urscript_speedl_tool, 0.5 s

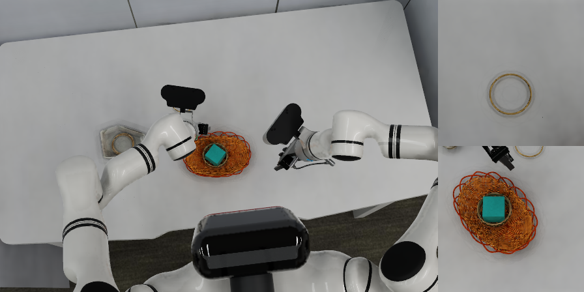R 157 1203 315, -22 96 17, 60 -1 80, 8. L -71 1278 409, 4 92 39, 99 0 -11, 29. Camera 1366, 0 96 27, 100 0 0

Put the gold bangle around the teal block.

speedl(in_tool([0.000, 0.000, 0.000, 0.00, 0.00, 0.00]), a=5) # right
rq_move(225) # right
speedl(in_tool([0.024, -0.031, 0.040, 0.00, 0.15, 0.00]), a=5) # left
rq_move(131) # left
